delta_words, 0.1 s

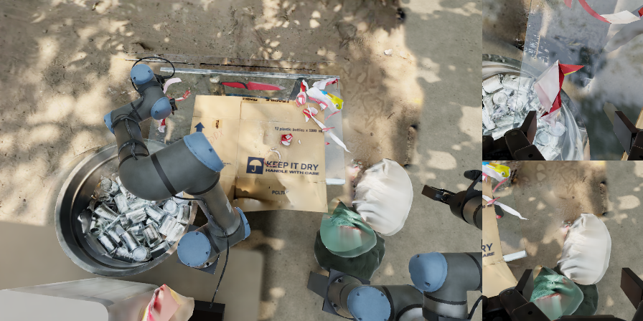R 589 834 155, 15 89 43, 96 -2 -30, 87. L -347 1167 574, 0 100 0, 99 1 14, 78. Camera 1246, 0 96 29, 100 0 0

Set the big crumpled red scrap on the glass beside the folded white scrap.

L right 8 away 3 tipaway 0 close 1
